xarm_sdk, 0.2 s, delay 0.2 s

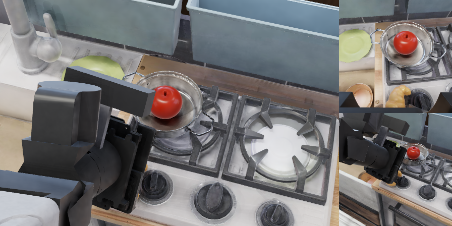R 265 11 17, 70 -8 -71, -10 -99 1, 45. Camera 5 -132 595, 54 15 -83, 28 -96 0
arm.set_servo_cartesian([264.6, 11.4, 17.5, 179.5, -44.6, -5.6])
arm.set_gripper_position(512)

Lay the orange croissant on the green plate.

arm.set_servo_cartesian([270.6, 11.5, 17.3, 179.1, -45.6, -5.0])
arm.set_gripper_position(506)
